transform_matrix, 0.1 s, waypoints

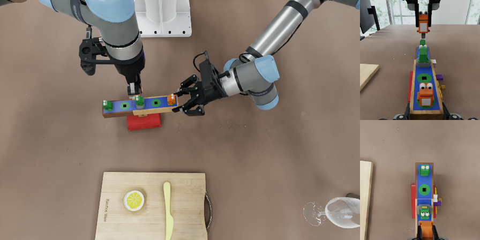R 493 -71 213, -1 3 -100, -100 -6 1, 18. L 485 37 98, 6 -86 -51, -100 -7 -1, 49. Camera 848 10 803, -39 5 -92, 5 100 4
right matrix: 0.058 -0.998 -0.008 0.493 -0.998 -0.059 0.031 -0.071 -0.031 0.006 -1.000 0.213; gripper: 0.018
left matrix: 0.023 -0.998 0.065 0.485 -0.512 -0.068 -0.856 0.037 0.859 -0.013 -0.512 0.098; gripper: 0.049

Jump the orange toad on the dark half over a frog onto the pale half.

right matrix: 0.059 -0.998 -0.007 0.489 -0.998 -0.060 0.028 -0.025 -0.028 0.005 -1.000 0.154; gripper: 0.000
left matrix: 0.022 -0.998 0.064 0.484 -0.503 -0.067 -0.861 0.037 0.864 -0.013 -0.504 0.098; gripper: 0.009
